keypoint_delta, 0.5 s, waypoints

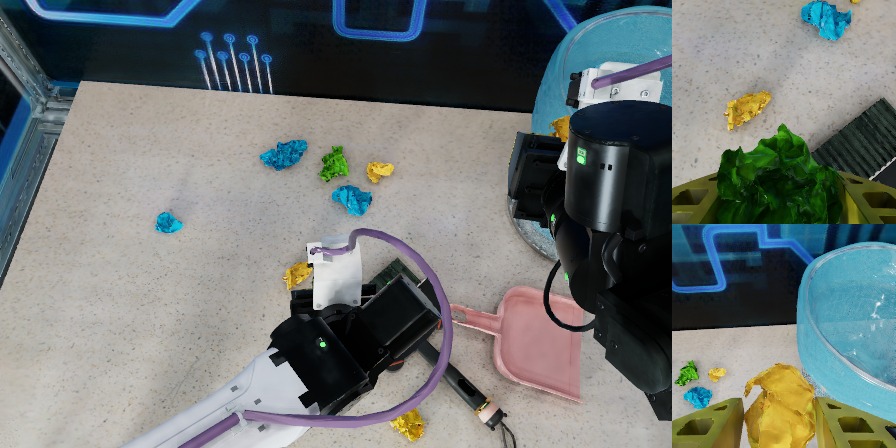R 204 406 277, 15 50 85, 99 -3 -16, 34. L 0 648 220, -7 75 65, 99 1 10, 44. Camera 759, 1 90 44, 100 -1 0

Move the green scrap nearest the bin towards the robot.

R661507615501484507492487509 L446493427470500504484503483
